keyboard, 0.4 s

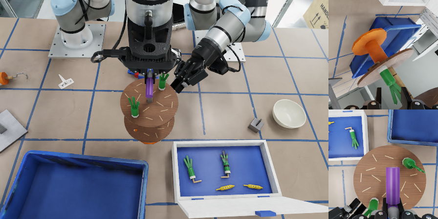R -10 405 320, 0 100 0, -100 0 -1, 15. L 71 551 402, -62 42 -66, 42 -53 -73, 30. Camera 813, 5 86 50, 100 -6 0

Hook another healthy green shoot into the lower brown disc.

R> x15
